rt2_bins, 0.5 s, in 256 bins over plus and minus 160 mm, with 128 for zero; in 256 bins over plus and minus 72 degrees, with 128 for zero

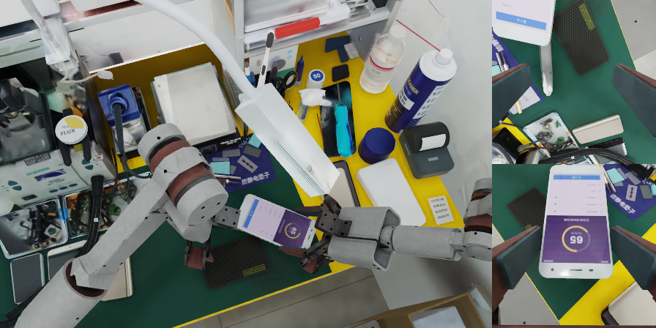R 426 -64 82, 43 52 -74, 76 -65 -1, 67. L 453 70 120, -6 -7 -100, -87 49 2, 78. Camera 277 70 808, 37 -12 -92, -31 -95 0

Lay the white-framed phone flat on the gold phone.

0 140 72 118 127 128 68 70 157 139 134 121 131 108 0
